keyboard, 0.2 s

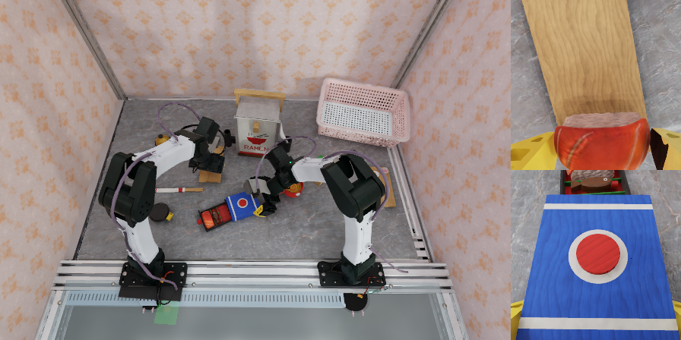R -3 912 405, -72 64 -26, -33 0 94, 78. L -161 877 529, 5 96 27, 98 1 -21, 60. Camera 939, 1 86 50, 100 -1 0

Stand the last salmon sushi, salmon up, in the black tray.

R> x9 L> d6 r1 s26 i1 e8 l1 x4
